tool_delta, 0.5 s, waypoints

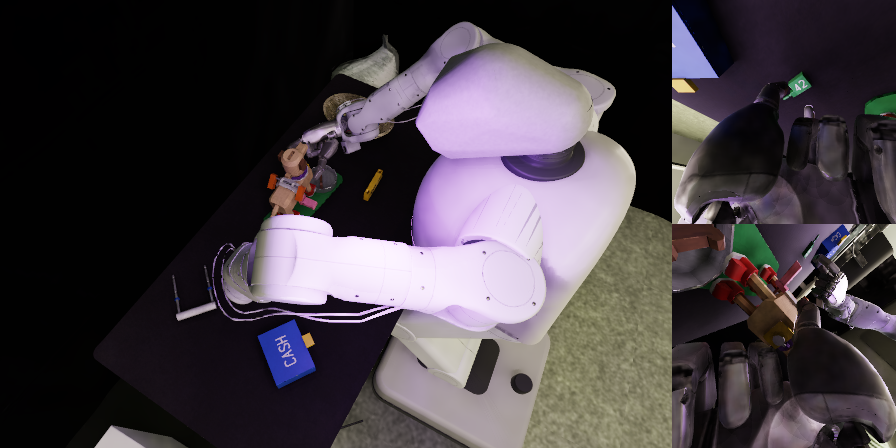R -88 938 729, -35 61 -71, 88 -5 -48, 84, tips -61 -47 201, -61 -149 200, -25 -77 96, -5 -81 91, 14 -87 80. L -113 995 427, -5 100 3, 36 0 93, 43, tips -46 70 198, -44 121 198, -22 72 103, -2 75 100, 16 82 87. Camera 1045, 0 86 51, 100 0 0

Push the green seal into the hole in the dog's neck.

R500500500500500500456t507485501i508518502m500500500r500500500 L500500500500500500503i500500500
